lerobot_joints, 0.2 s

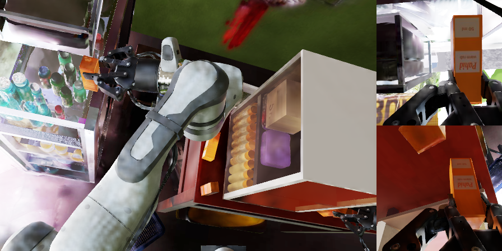R joints 3 -60 -47 -132 -10 86 -83, 206 -548 876, 27 42 -87, -83 55 1, 33. L joints -28 -3 -9 -93 67 63 -97, 480 263 1086, 14 93 -34, -99 17 4, 31. Camera 129 216 1751, 33 -26 -91, 1 -96 27
{"right_j1.pos": 3.2, "right_j2.pos": -60.1, "right_j3.pos": -46.7, "right_j4.pos": -131.7, "right_j5.pos": -9.9, "right_j6.pos": 86.1, "right_j7.pos": -82.8, "right_grip.pos": 37, "left_j1.pos": -28.1, "left_j2.pos": -2.8, "left_j3.pos": -9.3, "left_j4.pos": -93.1, "left_j5.pos": 66.8, "left_j6.pos": 63.3, "left_j7.pos": -97.4, "left_grip.pos": 36}

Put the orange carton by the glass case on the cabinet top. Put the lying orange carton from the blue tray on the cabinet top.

{"right_j1.pos": 3.2, "right_j2.pos": -60.1, "right_j3.pos": -46.7, "right_j4.pos": -131.7, "right_j5.pos": -9.9, "right_j6.pos": 86.1, "right_j7.pos": -82.8, "right_grip.pos": 0, "left_j1.pos": -27.0, "left_j2.pos": -3.2, "left_j3.pos": -8.2, "left_j4.pos": -94.8, "left_j5.pos": 68.7, "left_j6.pos": 64.6, "left_j7.pos": -98.2, "left_grip.pos": 0}
